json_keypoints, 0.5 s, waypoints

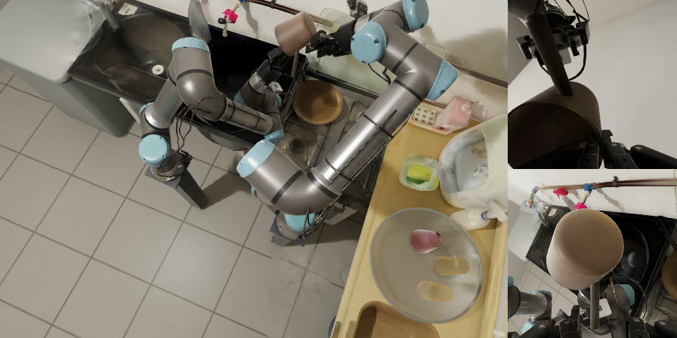R 406 -140 576, 2 62 -78, 42 -71 -56, 44. L 479 -59 492, 54 -42 73, 57 -47 -68, 6. Camera -233 -225 1369, 27 12 -96, 41 -91 0
{"right": {"points": [403.7, -215.1, 669.3, 392.7, -117.2, 593.6, 419.8, -163.1, 557.6]}, "left": {"points": [414.7, -8.9, 404.7, 486.8, -65.1, 483.5, 471.9, -52.8, 501.4]}}

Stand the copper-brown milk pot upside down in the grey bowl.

{"right": {"points": [402.5, -168.8, 611.5, 391.7, -71.6, 534.9, 417.9, -117.6, 499.4]}, "left": {"points": [414.6, -10.8, 405.0, 484.3, -65.4, 486.6, 472.8, -55.9, 500.2]}}
